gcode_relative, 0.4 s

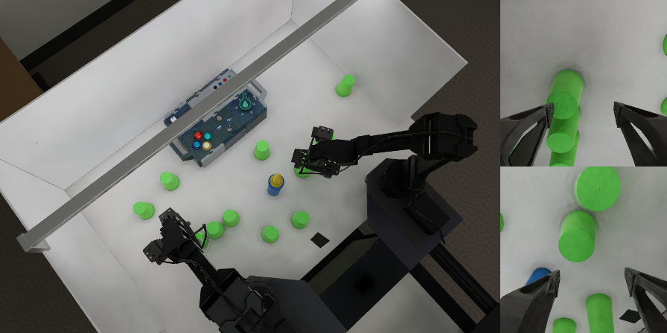R 215 -114 118, 0 0 -100, -84 -54 0, 69. L 313 335 114, 0 -1 -100, 100 0 0, 69. Camera 120 227 1275, 19 -16 -97, -64 -77 0

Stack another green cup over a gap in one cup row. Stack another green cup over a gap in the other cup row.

T1 G91 G1 X-34.4 Y22.6 Z9.3 A-0.3 B0.2 C3.2 S69.3
T2 G91 G1 X43.1 Y16.5 Z9.1 A0.0 B0.0 C0.0 S69.6
